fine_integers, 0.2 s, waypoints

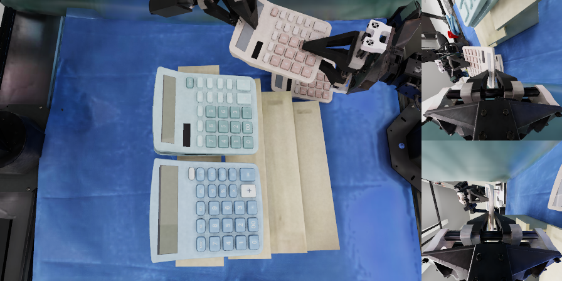R 131 -148 218, 36 93 -3, -3 -2 -100, 12. L 177 -36 233, -34 -51 -79, 29 74 -60, 16. Camera -142 5 680, 24 4 -97, 1 -100 -4
13087,-14789,21776,-15798,3063,-2730,1176,17738,-3643,23322,-5649,-27095,8818,1648

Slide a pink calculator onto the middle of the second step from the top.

13095,-14779,21763,-15808,3064,-2730,0,17766,-3549,23295,-5654,-27149,8695,2958
